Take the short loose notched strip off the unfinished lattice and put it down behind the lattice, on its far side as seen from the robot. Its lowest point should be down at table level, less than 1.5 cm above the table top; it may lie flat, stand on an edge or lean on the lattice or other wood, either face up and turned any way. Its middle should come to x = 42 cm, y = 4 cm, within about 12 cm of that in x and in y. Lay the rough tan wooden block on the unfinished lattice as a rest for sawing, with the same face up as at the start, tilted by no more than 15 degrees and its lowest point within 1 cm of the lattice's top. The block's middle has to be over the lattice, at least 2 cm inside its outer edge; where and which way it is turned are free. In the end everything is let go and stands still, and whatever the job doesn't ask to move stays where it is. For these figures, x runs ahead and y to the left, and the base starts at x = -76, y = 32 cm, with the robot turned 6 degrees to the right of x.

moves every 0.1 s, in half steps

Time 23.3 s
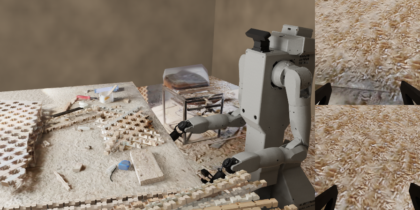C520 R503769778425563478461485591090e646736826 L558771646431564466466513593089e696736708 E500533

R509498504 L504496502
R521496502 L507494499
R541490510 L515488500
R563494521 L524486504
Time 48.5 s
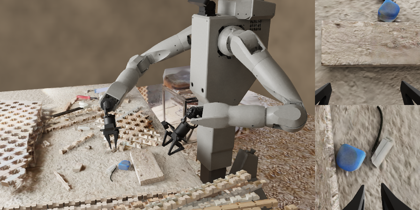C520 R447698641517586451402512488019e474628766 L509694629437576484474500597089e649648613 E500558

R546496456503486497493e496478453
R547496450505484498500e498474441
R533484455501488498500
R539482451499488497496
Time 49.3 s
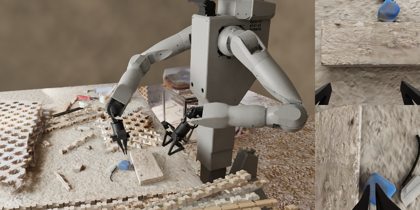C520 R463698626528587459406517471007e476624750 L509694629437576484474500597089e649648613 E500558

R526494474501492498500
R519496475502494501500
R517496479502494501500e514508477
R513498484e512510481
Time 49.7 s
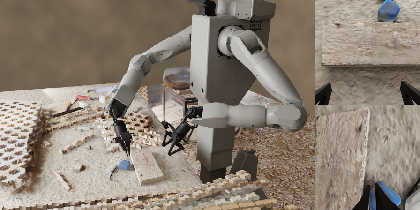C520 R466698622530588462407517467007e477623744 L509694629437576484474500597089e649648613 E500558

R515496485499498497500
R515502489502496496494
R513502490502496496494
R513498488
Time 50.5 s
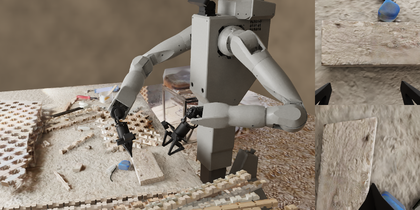C520 R470698619532587463409519464000e479624741 L509694629437576484474500597089e649648613 E500558

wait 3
R498512499500498500500 L496518500
R500526500 L492540499
R500542500 L486562497499498497500
R503554499 L484570496
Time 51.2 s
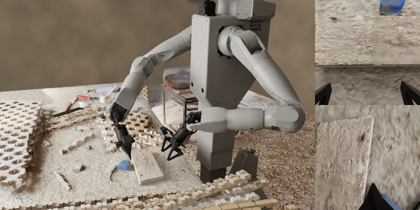C520 R468702618532587463409518464000e481626739 L508703629438577483474500597089e647650615 E500558

R504550502 L482556497e479516504
R508546501e529534486 L486548497e480510501
R506542500e531534489 L488546493
R513542501 L487536490
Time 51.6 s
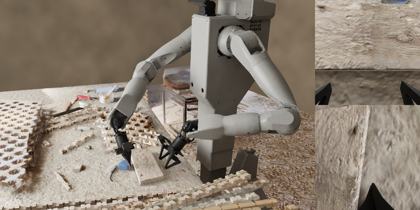C520 R468711618532587463409518464000e486631736 L505713628438577483474500596089e644653616 E500558

R517536505 L486530492
R518522503 L483518499
R518514503500498500500 L482510497
R528508501500496496500 L481498492498498504500
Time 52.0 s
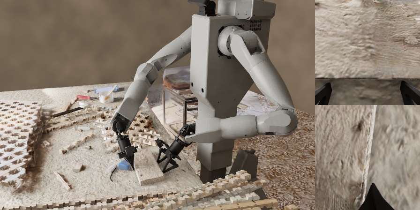C520 R472715619533587463409519463000e488633736 L502717627438577483473500596089e641655617 E500558

R541506500501494492500 L481492492
R550504499500494489500e515520500 L481486492497498507500
R562500495500492485500e518522499 L480480490496498509500
R581504499501490481500 L479476489496498509500
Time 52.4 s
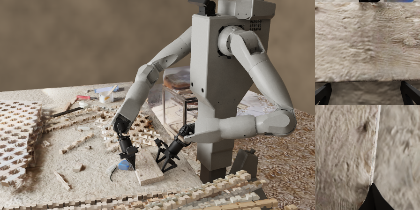C520 R473715619534587463409519463000e489635736 L501717627437576482474500596089e640655617 E500558

R593496495501488477500 L475470488495498511500
R595478496501486477500 L475450488495498511500
R595458496499486476500 L476432486495496511500
R592438497499486476500 L473412487495496511500
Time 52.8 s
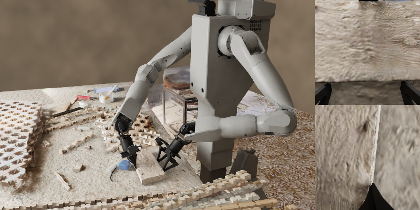C520 R475713620534587464410520463000e488635738 L503714629439577482473501596089e641655617 E500558

R585424494498486478500 L466396484496498516500
R584430491498486478500 L463402480495498517500
R585444492497486475500 L466416482496498516500
R589468493499488476500 L470440483497496514500
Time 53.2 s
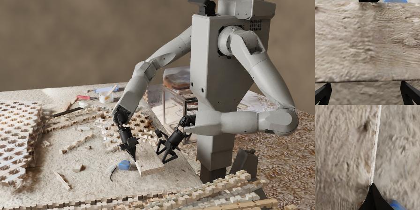C520 R474704619534587464410519462000e484632741 L502705628438576482474501596089e641653615 E500558

R591480494499488476500 L470454483497496514500
R592484492499488476500 L471458482497496514500
R590484492499488476500 L469458481497496514500
R591484490499488476500 L469458481497496514500
R591486490499488476500 L469458481497496514500
R591484490499488476500 L470458479497496514500
R591484490499488476500 L469458481497496514500
R585478503499490476500 L465456490497500514500
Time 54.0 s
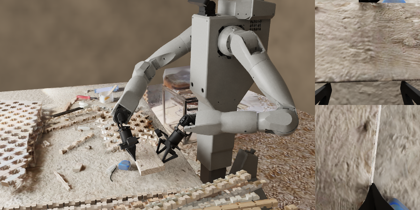C520 R474703620534587464410520462000e484632741 L502704629438576482474501596089e641653616 E500558

R580472516497494475500 L462452497495502513500
R574472541498498473500 L453448520496508516500
R570478561500502474500 L448446537496512516500
R573486554500500474500 L450448531498510514500
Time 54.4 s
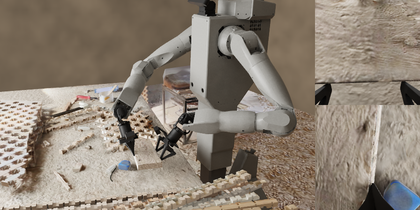C520 R471700629532586461407520469000e480634753 L500704635437577486481502598089e639654615 E500558

R575488555500500474500 L450450533498510514500e465502486
R574488556499502476500 L447452539498512516500e461500484
R572486566497504475500 L444450546498514516500
R578488541495498474500e493504553 L450450527499508517500
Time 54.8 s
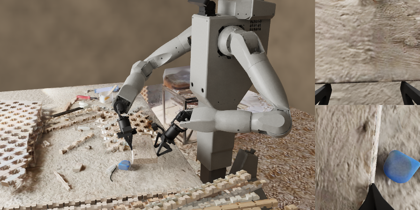C520 R468700641528586458405520478000e479637768 L497703645436577493490501600089e634655614 E500558

R580492542497498475500e494500552 L450452531500508515500
R575486548497500475500 L448454542498510516500e458504492
R573480560497502475500 L442450552500514517500e448506490
R579490539496498472500 L447450534502508516500
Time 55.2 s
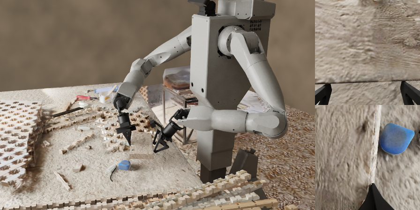C520 R465700653524586456403520486000e478636781 L495703654436577498499501600089e629656613 E500558

R581492535495498474500 L450452533502508516500
R579490543495500476500e502498557 L447454545500510515500e454506496
R579490560495504474500e502492574 L443456559500516515500e444506494
R580486537496498472500 L447452539502510516500
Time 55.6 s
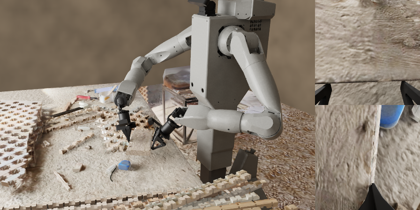C520 R463701664520586454402520494000e478636792 L493704663436577503507502600089e625657613 E500558

R577480528495496476500 L444446535502508516500
R579484534495500476500 L444452546502510516500
R577490555494504474500e510490571 L443456565503514514500e438506498
R585494535494498472500e499480545 L452456549505510515500e448496489
